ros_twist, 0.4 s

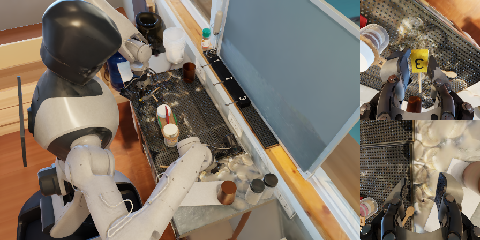R 439 -275 113, 54 22 -81, 0 -97 -26, 45. L 268 148 114, -3 -13 -99, -54 84 -10, 24. Camera 106 -749 1082, 22 58 -78, 93 -36 0

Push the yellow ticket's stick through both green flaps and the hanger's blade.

right_twist: {linear: {x: -0.072, y: 0.026, z: 0.002}, angular: {x: -0.13, y: 0.57, z: -0.41}}
right_gripper: {position: 0.044}
left_twist: {linear: {x: -0.096, y: -0.110, z: 0.006}, angular: {x: -0.06, y: 0.03, z: 0.03}}
left_gripper: {position: 0.000}
